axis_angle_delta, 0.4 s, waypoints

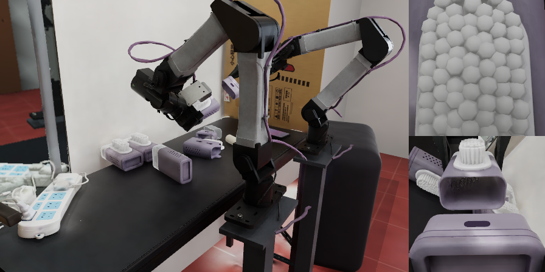R 236 -95 236, 42 83 -37, 81 -16 56, 69. L 306 63 169, 12 -90 -42, -82 15 -56, 72. Camera -272 868 447, 52 -79 -34, -83 -55 0

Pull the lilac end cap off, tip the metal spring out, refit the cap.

right position: -0.7 0.1 0.1; rotation: 0.65 0.22 0.73 2.0; gripper: 5.2
left position: -0.1 0.0 0.1; rotation: -0.61 -0.23 -0.76 0.8; gripper: 5.2
